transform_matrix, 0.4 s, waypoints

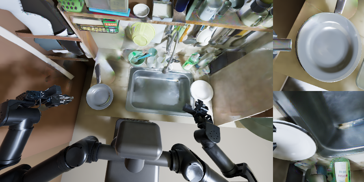R 332 -467 133, 73 -26 -63, 59 -21 78, 16. L 229 471 234, 16 -34 -93, -90 -44 0, 18. Camera 158 17 925, 25 1 -97, 11 -99 2
right matrix: 0.333 0.594 0.732 0.332 0.943 -0.210 -0.258 -0.467 0.000 0.777 -0.630 0.133; gripper: 0.016
left matrix: 0.408 -0.898 0.164 0.229 -0.832 -0.440 -0.339 0.471 0.377 0.002 -0.926 0.234; gripper: 0.018

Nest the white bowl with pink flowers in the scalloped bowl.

right matrix: 0.338 0.603 0.723 0.329 0.941 -0.221 -0.256 -0.466 0.005 0.767 -0.642 0.128; gripper: 0.017
left matrix: 0.409 -0.898 0.164 0.229 -0.832 -0.440 -0.339 0.471 0.376 0.002 -0.927 0.234; gripper: 0.000
